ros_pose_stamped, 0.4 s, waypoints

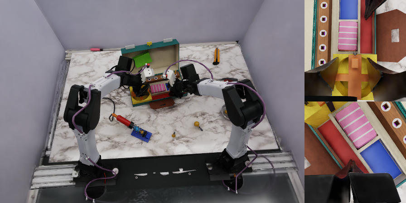R 389 -75 30, 33 65 -68, 91 -42 4, 0. L 404 55 71, 15 -78 -60, -98 -18 -2, 60. Camera -127 40 890, 48 -1 -88, -5 -100 -2
right_pose: {position: {x: 0.3895, y: -0.0746, z: 0.0296}, orientation: {x: -0.768, y: -0.501, z: -0.344, w: 0.202}}
right_gripper: {position: 0.0000}
left_pose: {position: {x: 0.4045, y: 0.0550, z: 0.0713}, orientation: {x: 0.684, y: -0.577, z: 0.348, w: 0.280}}
left_gripper: {position: 0.0604}

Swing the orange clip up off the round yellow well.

right_pose: {position: {x: 0.3917, y: -0.0764, z: 0.0162}, orientation: {x: -0.770, y: -0.491, z: -0.345, w: 0.217}}
left_pose: {position: {x: 0.4006, y: 0.0547, z: 0.0690}, orientation: {x: 0.684, y: -0.575, z: 0.342, w: 0.290}}
left_gripper: {position: 0.0601}
